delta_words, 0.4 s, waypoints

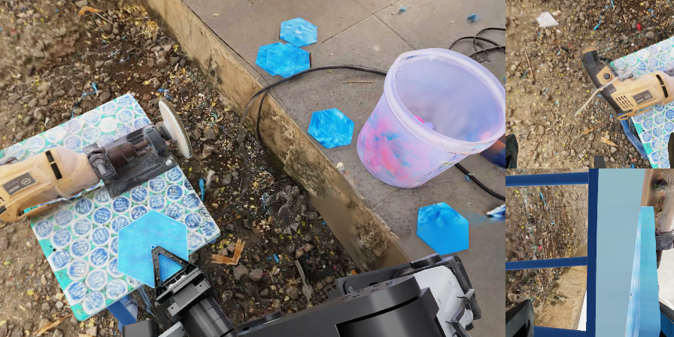R -74 575 71, -60 25 76, -14 -97 20, 72. L -376 255 118, -9 89 45, 98 -1 22, 98. Camera 553, 10 92 38, 99 -11 0

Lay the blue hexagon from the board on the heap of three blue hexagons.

R right 9 up 27 near 13 tipaway 2 ccw 2 tipright 1 close 12 L right 0 open 1
